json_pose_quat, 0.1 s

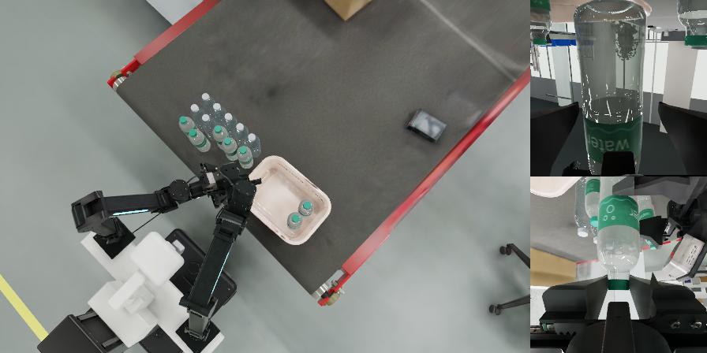R 462 36 371, 42 70 -57, -85 52 2, 27. L 454 48 264, 91 -41 -8, 41 91 0, 80. Camera 345 -237 1488, 16 16 -97, 71 -71 0
{"right": {"position": [0.462, 0.036, 0.371], "rotation": [0.399, -0.428, 0.777, 0.233], "gripper": 0.027}, "left": {"position": [0.454, 0.048, 0.264], "rotation": [0.664, 0.154, 0.717, -0.144], "gripper": 0.080}}

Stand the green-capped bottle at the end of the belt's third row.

{"right": {"position": [0.458, 0.040, 0.388], "rotation": [0.420, -0.435, 0.758, 0.246], "gripper": 0.000}, "left": {"position": [0.455, 0.047, 0.267], "rotation": [0.667, 0.153, 0.715, -0.146], "gripper": 0.081}}
